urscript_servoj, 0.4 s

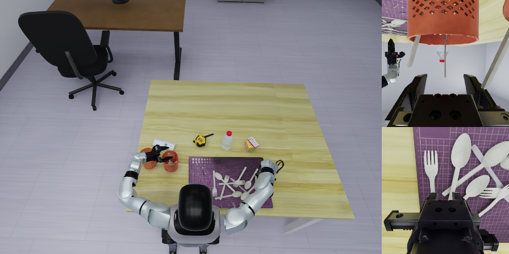R joints -80 -60 119 55 83 57 47, 274 -342 48, 0 3 -100, -12 99 3, 23. L joints -42 65 -42 22 -60 4 -59, 349 169 161, 45 -84 -31, 88 47 -1, 55. Camera -184 20 1184, 57 4 -82, 9 -100 1
servoj([-1.3898, -1.0407, 2.0827, 0.9527, 1.4509, 1.0029, 0.8192]) # right
rq_move(181) # right
servoj([-0.7416, 1.1310, -0.7363, 0.3759, -1.0505, 0.0780, -1.0310]) # left
rq_move(78) # left

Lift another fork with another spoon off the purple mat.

servoj([-1.3953, -1.1487, 1.8890, 0.7093, 1.7409, 1.0333, 0.3804]) # right
rq_move(177) # right
rq_move(76) # left
